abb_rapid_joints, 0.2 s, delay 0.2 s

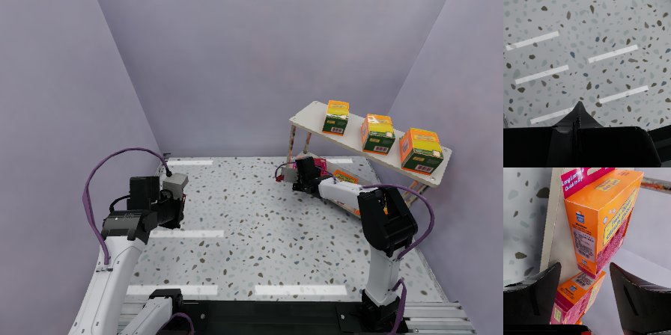R joints 23 113 76 -5 27 -67, 503 -211 104, 78 -16 -60, 59 -14 80, 66. L joints 2 53 60 -55 11 12, 236 287 217, 67 -18 -72, -25 -97 0, 0. Camera -120 45 809, 70 2 -72, 1 -100 -2
T_ROB_R: MoveAbsJ [23.3,112.7,75.5,-4.8,26.8,-66.6], vmax, fine, tool0;
T_ROB_R: g_MoveTo 66.2;
T_ROB_L: MoveAbsJ [1.6,53.0,60.4,-54.8,11.2,12.0], vmax, fine, tool0;
T_ROB_L: g_MoveTo 0.0;

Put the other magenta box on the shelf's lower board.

T_ROB_R: MoveAbsJ [23.8,111.1,75.3,-4.4,28.1,-66.7], vmax, fine, tool0;
